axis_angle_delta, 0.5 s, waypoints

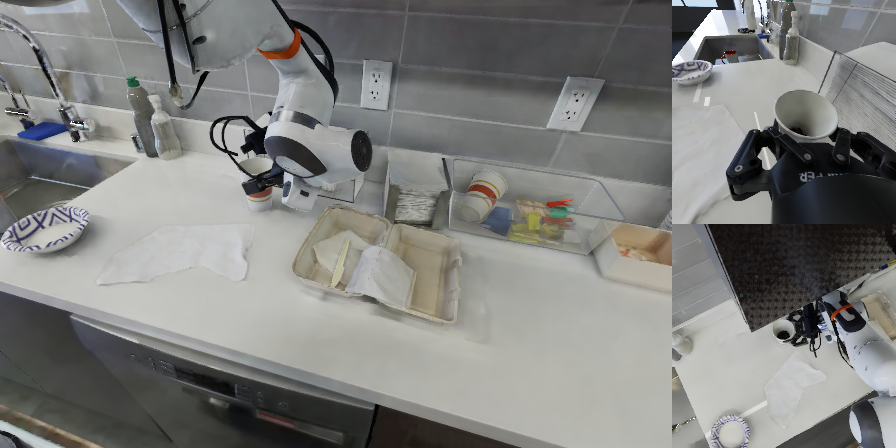R 634 13 250, 32 81 -50, 93 -36 1, 80. Camera 26 -362 667, 75 21 -62, 29 -96 3

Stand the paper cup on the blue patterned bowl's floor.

position: -0.7 0.2 4.2; rotation: 0.22 0.97 -0.06 1.0; gripper: 8.0
